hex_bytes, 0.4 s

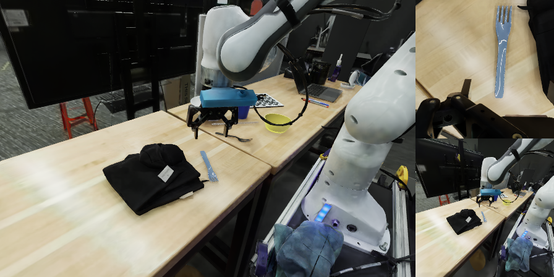R 35 348 581, 0 100 0, -97 0 -24, 89. Camera 458, 4 52 85, 100 -7 0

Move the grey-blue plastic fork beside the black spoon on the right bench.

7FC809897800800800000
